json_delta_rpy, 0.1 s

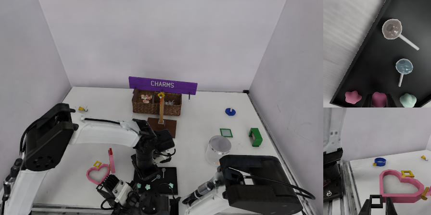R 78 155 141, 42 91 -4, 91 -42 4, 16. L 188 44 23, -1 3 -100, -84 -54 0, 16. Camera -163 -11 691, 75 0 -67, 2 -100 2

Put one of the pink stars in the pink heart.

{"right": {"grip": 0.04}, "left": {"position": {"x": 0.0, "y": -0.1, "z": -0.3}, "rotation": {"roll": 0.3, "pitch": 0.1, "yaw": 0.1}, "grip": 0.12}}
